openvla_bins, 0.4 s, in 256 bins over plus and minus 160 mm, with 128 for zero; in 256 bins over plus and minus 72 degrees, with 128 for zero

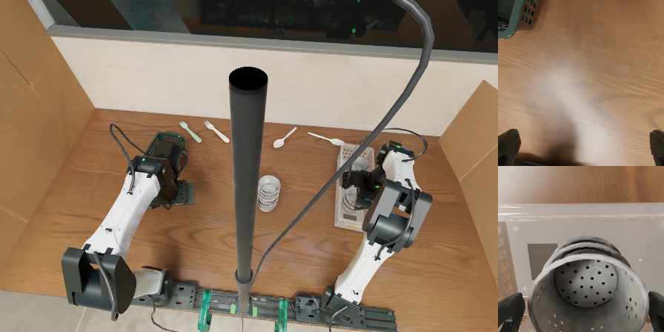R 383 109 952, -16 54 83, 22 -79 57, 87. L -230 110 831, -5 42 91, 99 -10 10, 92. Camera 930, 2 -56 -83

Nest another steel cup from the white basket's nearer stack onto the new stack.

128 128 128 128 128 128 202 128 128 128 128 128 128 254
